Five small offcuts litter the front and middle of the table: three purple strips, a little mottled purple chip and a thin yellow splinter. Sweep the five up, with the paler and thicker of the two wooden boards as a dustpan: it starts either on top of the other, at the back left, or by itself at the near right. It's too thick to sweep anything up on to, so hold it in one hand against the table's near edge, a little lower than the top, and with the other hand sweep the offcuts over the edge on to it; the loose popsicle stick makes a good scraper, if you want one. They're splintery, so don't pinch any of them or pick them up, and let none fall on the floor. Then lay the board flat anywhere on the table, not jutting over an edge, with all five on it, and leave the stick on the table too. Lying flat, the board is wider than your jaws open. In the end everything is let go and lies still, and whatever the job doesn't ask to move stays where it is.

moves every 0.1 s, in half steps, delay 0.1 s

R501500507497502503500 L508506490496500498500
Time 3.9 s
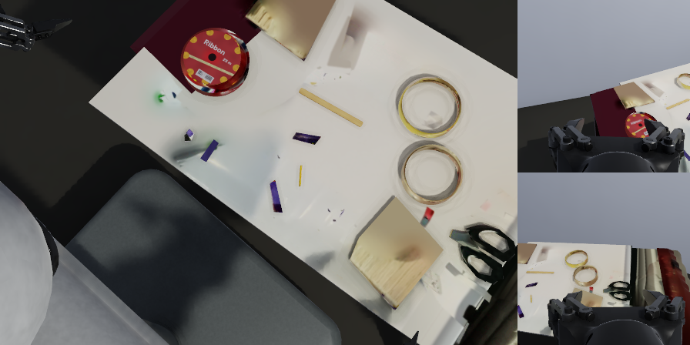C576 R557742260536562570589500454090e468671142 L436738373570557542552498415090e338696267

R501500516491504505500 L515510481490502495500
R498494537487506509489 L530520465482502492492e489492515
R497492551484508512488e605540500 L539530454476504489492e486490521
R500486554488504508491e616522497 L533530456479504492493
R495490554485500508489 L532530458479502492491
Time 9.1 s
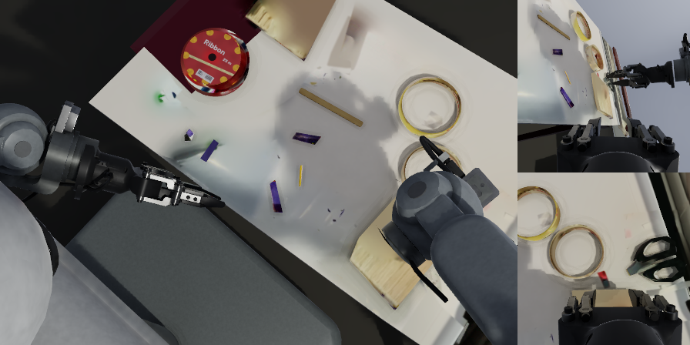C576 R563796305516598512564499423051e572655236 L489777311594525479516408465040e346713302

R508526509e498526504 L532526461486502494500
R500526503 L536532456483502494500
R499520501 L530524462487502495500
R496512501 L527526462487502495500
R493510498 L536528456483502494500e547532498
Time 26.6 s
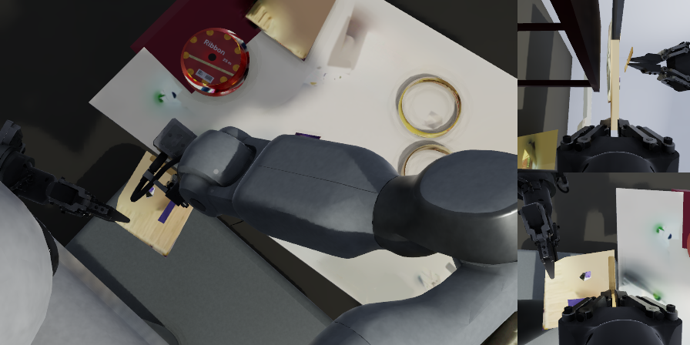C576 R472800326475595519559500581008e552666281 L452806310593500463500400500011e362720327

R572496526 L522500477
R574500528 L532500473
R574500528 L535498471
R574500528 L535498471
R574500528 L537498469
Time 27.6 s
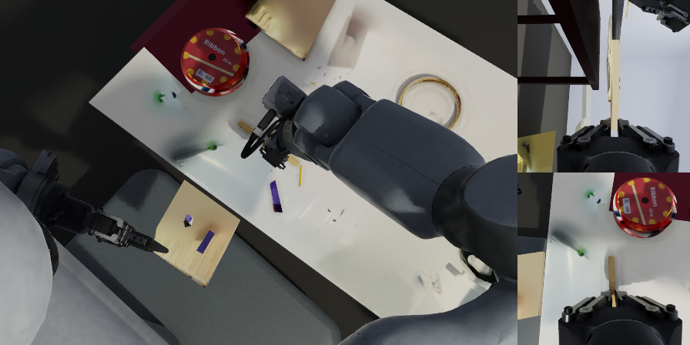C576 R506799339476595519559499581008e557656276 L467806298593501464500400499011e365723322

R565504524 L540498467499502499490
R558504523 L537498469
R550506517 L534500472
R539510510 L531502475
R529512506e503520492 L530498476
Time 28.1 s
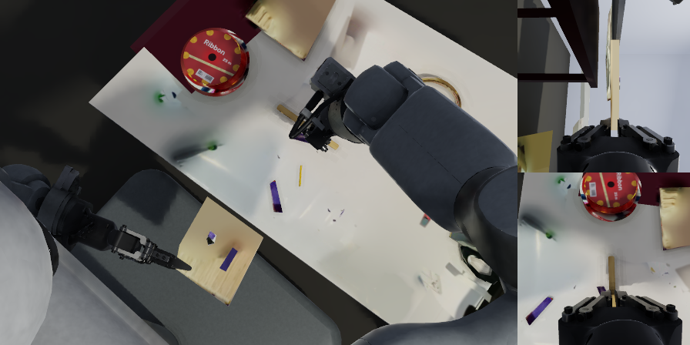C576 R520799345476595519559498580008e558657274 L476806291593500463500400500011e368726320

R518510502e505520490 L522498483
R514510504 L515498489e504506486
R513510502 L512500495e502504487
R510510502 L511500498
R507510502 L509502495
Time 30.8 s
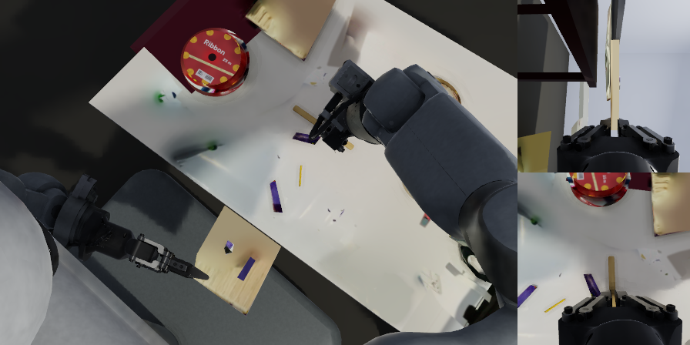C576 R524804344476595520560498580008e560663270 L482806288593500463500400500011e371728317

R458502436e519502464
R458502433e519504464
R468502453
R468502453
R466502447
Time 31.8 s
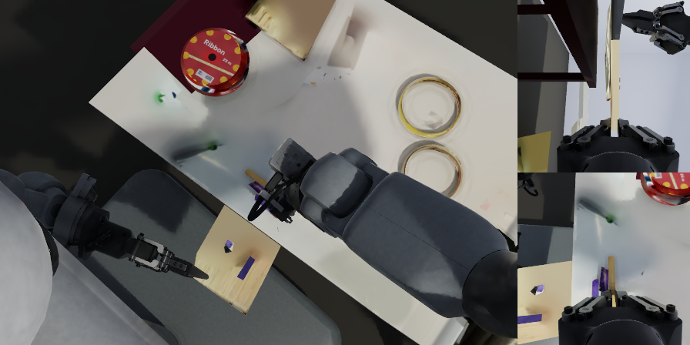C576 R505804319477595520560498580008e565663259 L482806288593500463500400500011e371728317

R458504438e500498500
R465504443
R469504447
R479500462
R486498472
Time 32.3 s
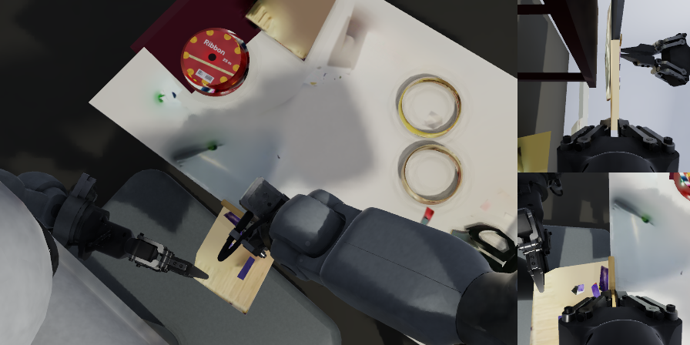C576 R496804308476595520559498580008e566663257 L482806288593500463500400500011e371728317

R504488496e496476517
R517482509e496464522
R539478537
R550482549
R550486546
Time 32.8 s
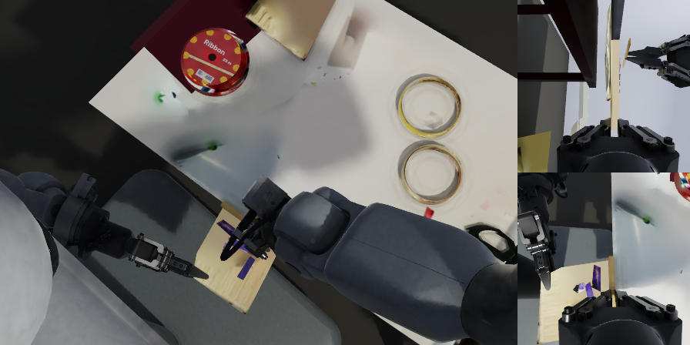C576 R499801308475595518559500581008e566659259 L482806288593500463500400500011e371728317

R550490549
R553496552
R562498563
R542498543
R540498542
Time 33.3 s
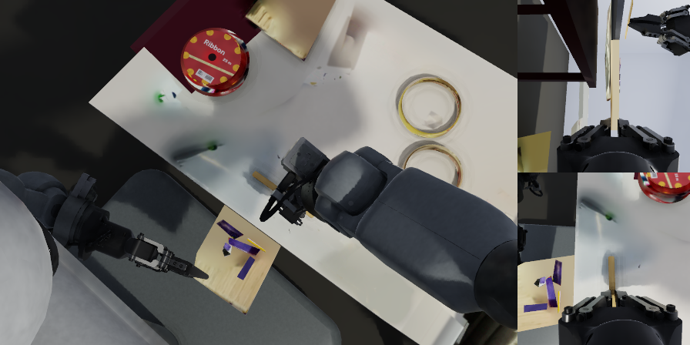C576 R510800320476595518560500580008e565655261 L482806288593500463500400500011e371728317

R546498548
R562498560
R557498557
R547500546
R538500539
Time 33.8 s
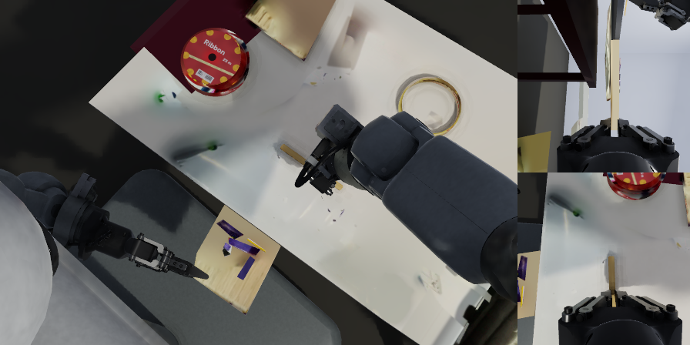C576 R521800330476595518559500580008e564654264 L482806288593500463500400500011e371728317

R528502531
R517502519
R513504515
R512506513
R513508515
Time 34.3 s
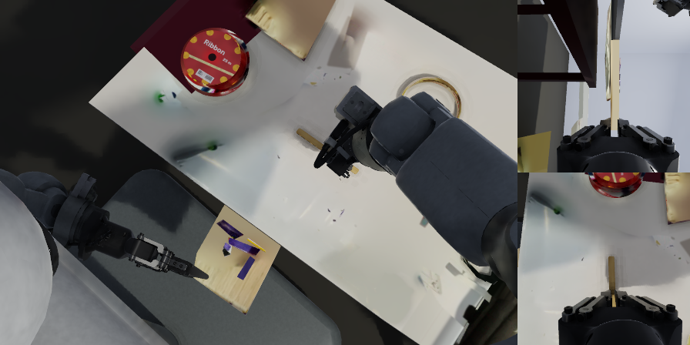C576 R527800336476595519560499580008e563655266 L482806288593500463500400500011e371728317

R511506512
R509504510
R507504510
R507506510
R507506507
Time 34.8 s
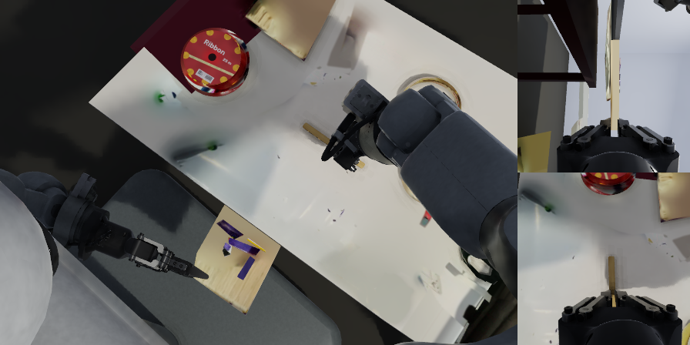C576 R529801338476595519560499580008e562656268 L482806288593500463500400500011e371728317

R505504506
R504502504
hold
hold
hold
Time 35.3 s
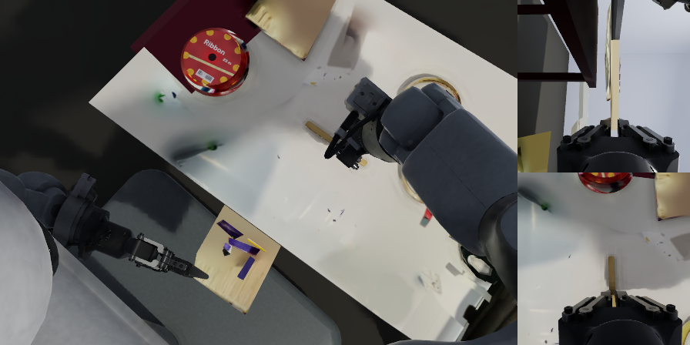C576 R530802339476595519560499580008e561657268 L482806288593500463500400500011e370728317

hold
R499502501 L499500499
R500504500 L499500496
R500506500 L495498491
R501508501 L491498487
R500508500499500499505 L491492487
R500506500 L492484488
R500504500500500500514 L496476496
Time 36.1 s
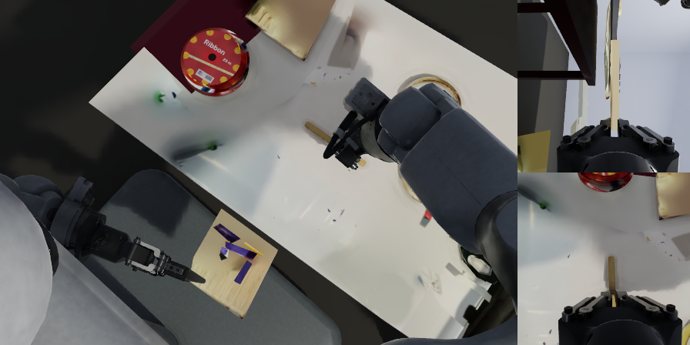C576 R530803339476595519559499580008e561658269 L480805287593500463500400500011e369727317

R501502499500500500505 L501472501
R501500499500500500511 L513476515500496500490
R503500500499500499506 L521484524500494500490
R503490500499500499507 L531494534500492500490
R503480500 L537500544500490500490
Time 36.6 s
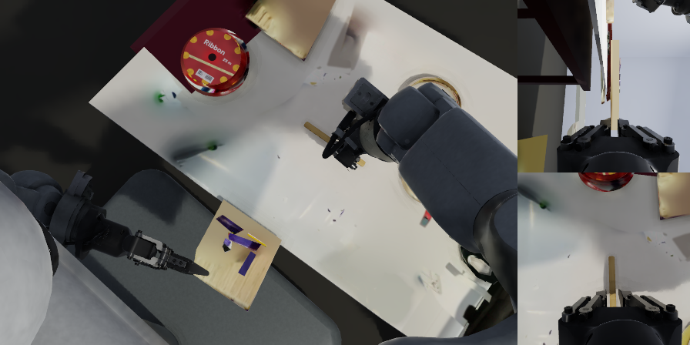C576 R530804339477596518559499581021e561658269 L483800290594500466500400500011e365725318

R503468497e511480482 L544502552500488500490
R507462493e514476477 L544506552500486500490e519514483
R512454484501502501509 L540510550500486500490e521516481
R518448473501502501509 L536510546501488501490
R525446462500500500515 L523514531501492501490
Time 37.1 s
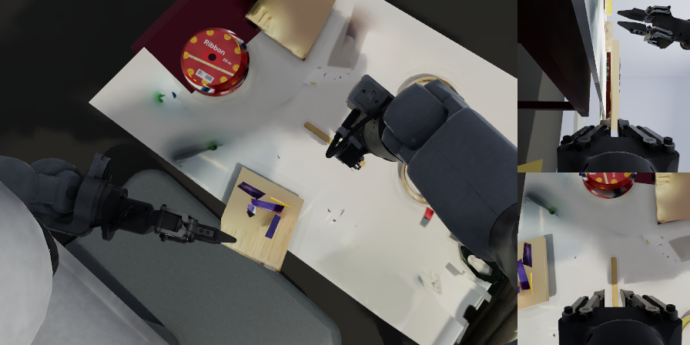C576 R530796337476595518559499581027e564652264 L493800302597499476499400500011e370728316

R530448456499500499511 L516512521
R530448456501502499515 L507512505
R529446455501502499510 L501510501
R529448455500502500515 L500506497500500500505
R529448458500500500510 L502504496
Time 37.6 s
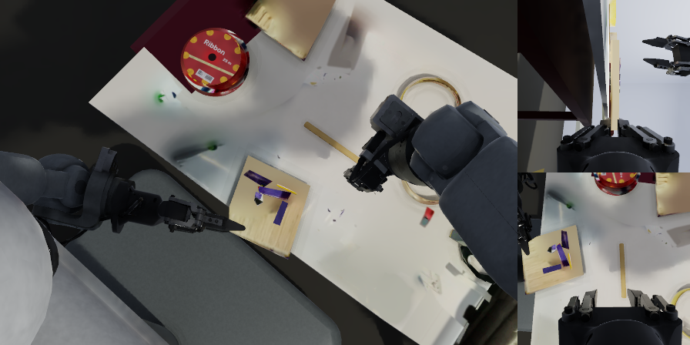C576 R536783326476595518559499581048e568642253 L495802306598500479500400500011e373729316

R523460469501500499509 L502502496500500500514
R515472481501502499505 L502502496500500500509
R508486490 L500502494500500500517
R504496496 L499502496500500500511
L492502491500500500510
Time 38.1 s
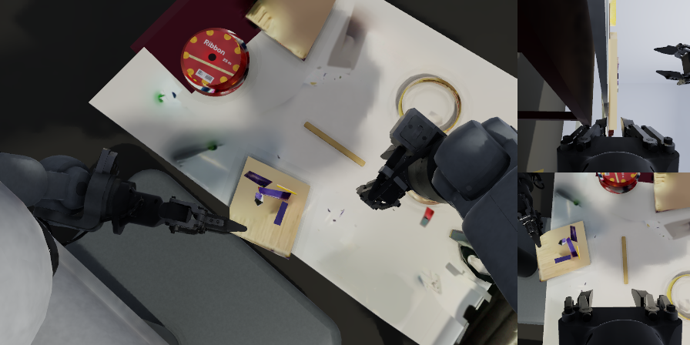C576 R539776320477595519559499580059e569636244 L496802306598499479499400500025e373729315

L489502485
L481502474500502503500
L477500469
L483498472501500510500
L493496477503500519500e453480486
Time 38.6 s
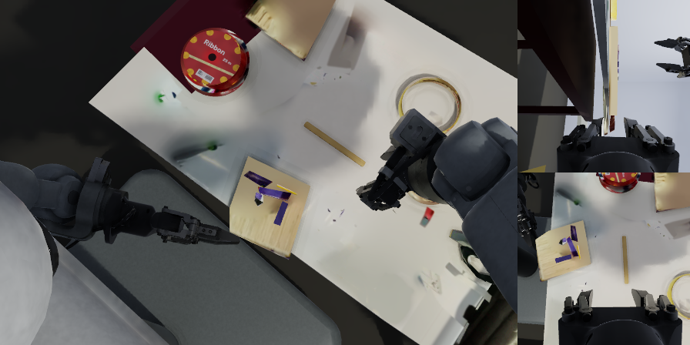C576 R539776320477595519559499580060e569636244 L492803301598502478502400499032e370728314

L508484488506500524500
L517480495507498531500
L520474495507500531500
L519470491506500524500
L514476495503500516500
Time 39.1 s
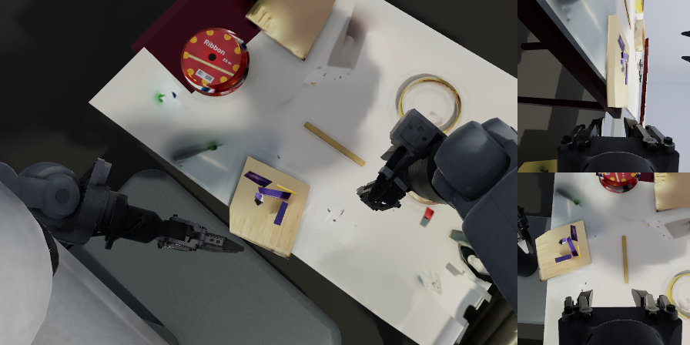C576 R540776320477595519560499580060e569636244 L493803299593530480529405493032e358722314

L509484495502500514500
L507490499503500519500
L510486496503500519500
L510486496504500513500
L506490497502500509500
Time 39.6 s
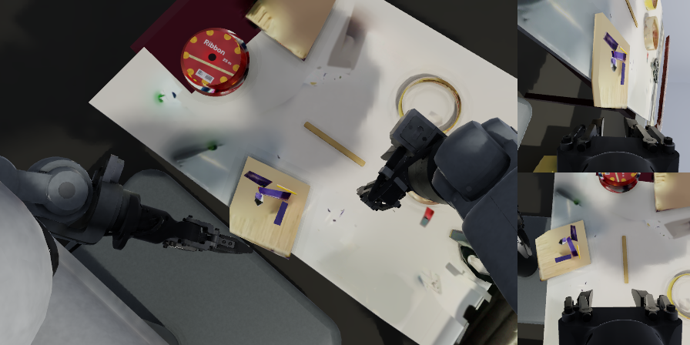C576 R540776320477595519560499580060e569636244 L496800298587545481544411490032e356720314

L504494499501500510500
L504494502501500507500
L504494502
Le498502491
hold
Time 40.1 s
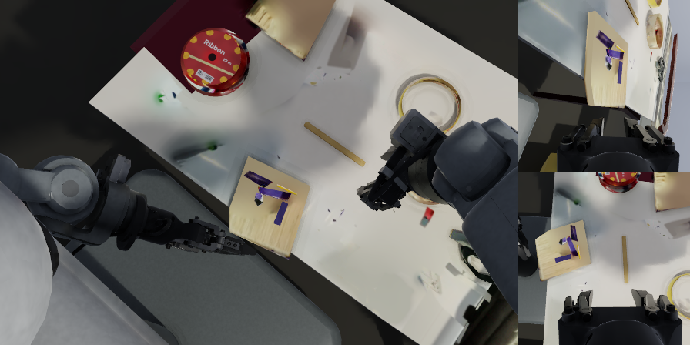C576 R540776320477595519560499580060e569636244 L497799297585550481549413489032e356720314

hold
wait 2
L500500503
L501500507
L505500514
L510500520
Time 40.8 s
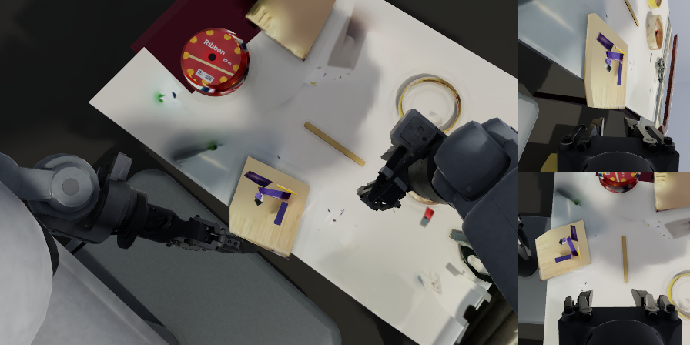C576 R540776320477595519560499580060e569636244 L497799298585550481549413489032e356720314

L514500530
L517500533
L522500539
L523500541
L521500541
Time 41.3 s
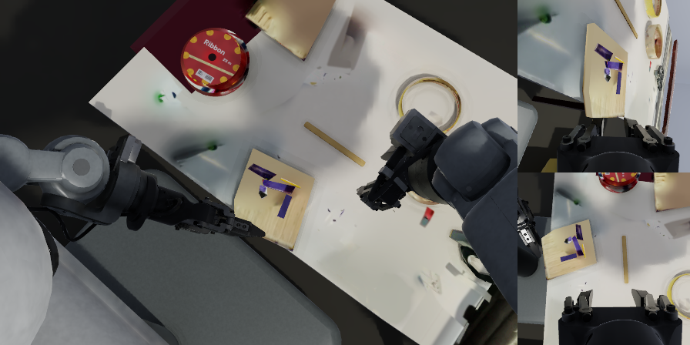C576 R540776320477595519560499580060e569636244 L501799305584550481549413489032e359721316

L519500536
L513500523
L508496512e505504493
L493490495e491498487
L485482489
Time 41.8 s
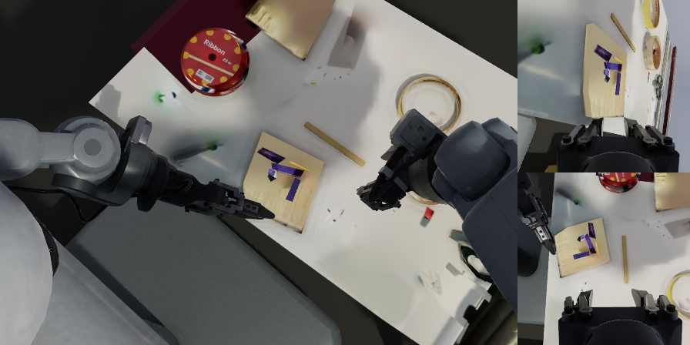C576 R540776320477595519560499580060e569636244 L503799310585550481549413489032e360721318

L469468490500500500509
L458456498501500499509
L449446503501500499515
L446442503499500499511
L449442506499500499515
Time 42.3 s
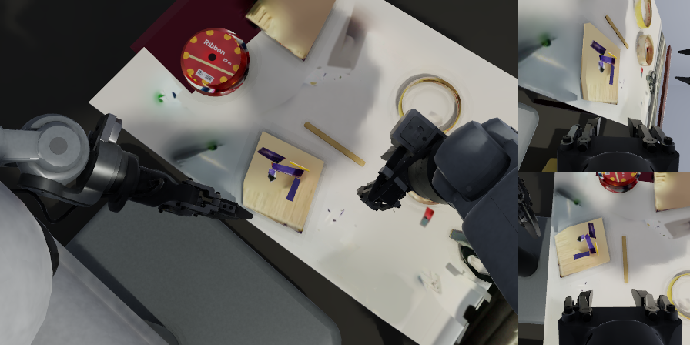C576 R540776320477595519560499580060e569636244 L493790309584550481549414489045e351715318

L452446506501500499510
L466458504501500499509
L477470499500500500505e476474497
L490484501e488490492
L497494500
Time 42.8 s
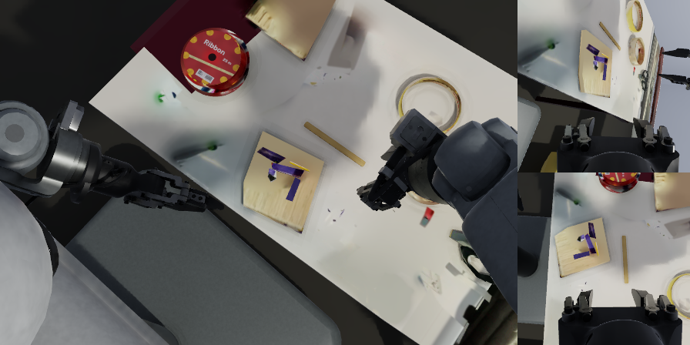C576 R540776320477595519560499580060e569636244 L484780310584550482549414489060e342704321

hold
hold
hold
hold
hold
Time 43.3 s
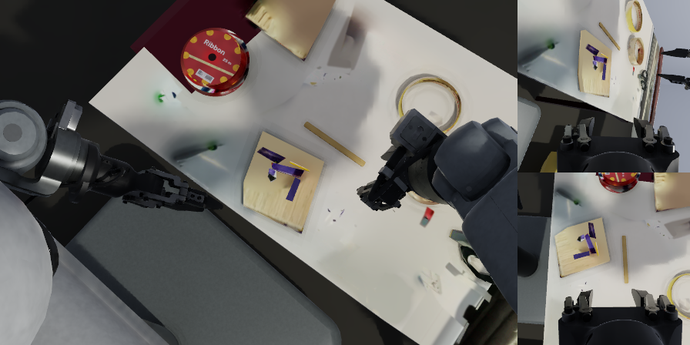C576 R540776320477595519560499580060e569636244 L484780310584550482549414489060e341704320

hold
hold
hold
hold
hold
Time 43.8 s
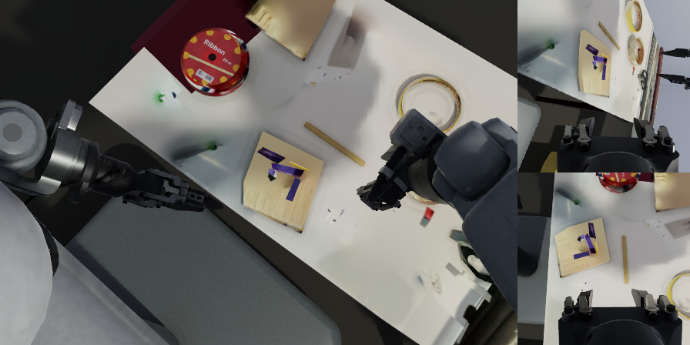C576 R540776320477595519560499580060e569636244 L484780310584550482549414489060e341704320

hold
hold
hold
hold
hold
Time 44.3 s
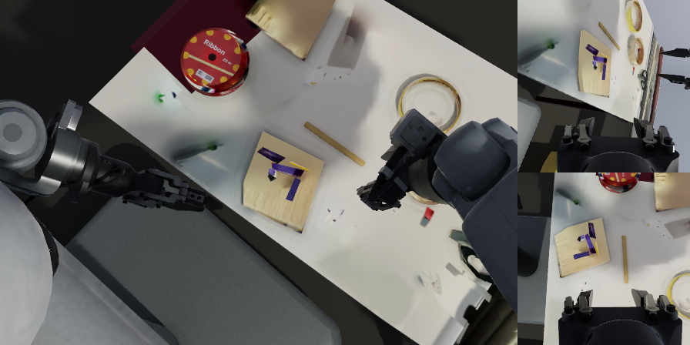C576 R540776320477595519560499580060e569636244 L484780310584550482549414489060e341704320

done
